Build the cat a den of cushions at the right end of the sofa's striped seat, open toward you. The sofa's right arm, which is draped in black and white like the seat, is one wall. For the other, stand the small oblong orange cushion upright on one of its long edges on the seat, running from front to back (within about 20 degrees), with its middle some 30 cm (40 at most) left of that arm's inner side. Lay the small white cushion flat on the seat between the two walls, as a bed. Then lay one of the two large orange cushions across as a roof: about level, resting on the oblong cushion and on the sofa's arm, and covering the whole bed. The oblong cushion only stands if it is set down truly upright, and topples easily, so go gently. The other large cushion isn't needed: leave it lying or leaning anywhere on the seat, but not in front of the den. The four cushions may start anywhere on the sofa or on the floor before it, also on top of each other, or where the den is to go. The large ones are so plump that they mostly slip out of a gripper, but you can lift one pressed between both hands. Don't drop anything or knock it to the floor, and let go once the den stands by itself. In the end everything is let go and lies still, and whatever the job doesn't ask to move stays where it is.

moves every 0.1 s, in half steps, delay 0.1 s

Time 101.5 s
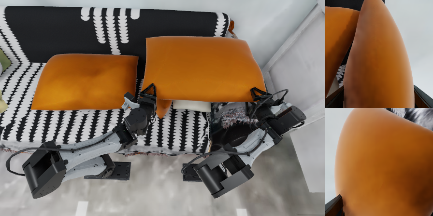C563 R597652348484519597508598482067 L492650351523503597503400502062

R484504498499494504490 L490544503482494499490
R486502498499494504490 L492540501484494498490
R488502500499496504490 L494540501484496498490
R488502500 L496540501484498498490
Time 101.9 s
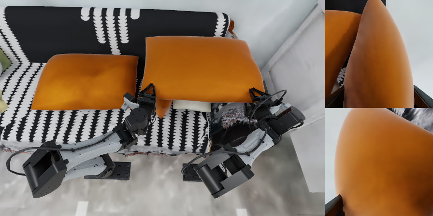C563 R597653348482519597508598482067 L491650351521504598502400503062

R490500499 L498540500486498500490
R492500499 L500540500486500500490
R494500501 L502540500486500500490
R496500501 L502540500486502500490
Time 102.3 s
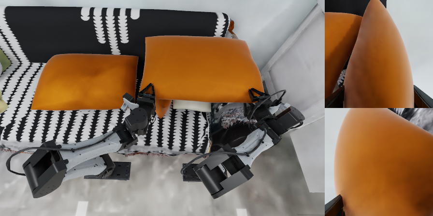C563 R596653347482519596509598482067 L490650351520504598502400504062

L504540499486502500490
L504540499486502500490
L504540499486502502490
L504538499486502500490
